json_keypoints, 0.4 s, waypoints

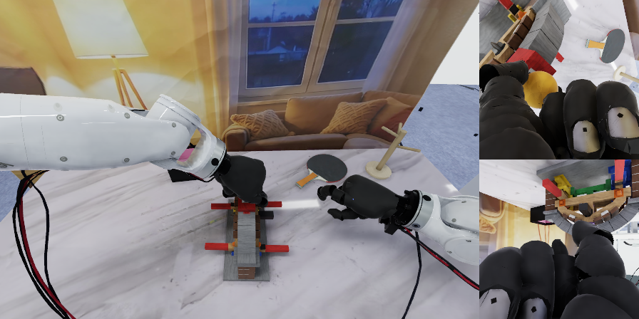R 445 -211 194, 8 62 -78, -84 -38 -39, 20, tips -53 -115 189, -42 -143 198, -50 -116 104, -25 -109 113, -14 -106 107. L 471 -21 219, 26 -1 -96, -1 -100 1, 37, tips -26 113 211, -11 150 211, -23 116 122, -2 109 119, 11 106 112. Camera 164 -9 619, 72 1 -69, 0 -100 -2
{"right": {"points": [434.7, -285.7, 288.2, 461.6, -203.8, 202.3, 428.1, -219.1, 186.6], "thumb": [-53.2, -115.2, 189.2], "index": [-42.2, -143.0, 198.0], "middle": [-49.7, -115.7, 103.6], "ring": [-25.5, -108.7, 112.7], "little": [-14.1, -106.5, 107.3]}, "left": {"points": [438.9, -19.8, 334.5, 470.4, -49.2, 219.0, 470.9, 7.7, 218.6], "thumb": [-25.9, 113.2, 210.9], "index": [-11.2, 150.2, 211.0], "middle": [-23.3, 116.1, 121.6], "ring": [-2.4, 109.4, 119.2], "little": [11.3, 106.2, 111.6]}}

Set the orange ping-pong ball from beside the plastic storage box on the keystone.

{"right": {"points": [434.5, -285.7, 288.0, 462.4, -203.3, 202.7, 427.0, -219.5, 186.0], "thumb": [-52.6, -115.7, 189.0], "index": [-42.2, -142.9, 198.0], "middle": [-49.8, -115.8, 103.6], "little": [-14.1, -106.4, 107.4]}, "left": {"points": [438.8, -19.6, 327.3, 470.3, -30.6, 211.6, 470.5, -10.6, 211.5], "thumb": [-26.2, 113.3, 210.9], "index": [-11.5, 150.8, 211.3], "little": [11.2, 106.3, 111.5]}}
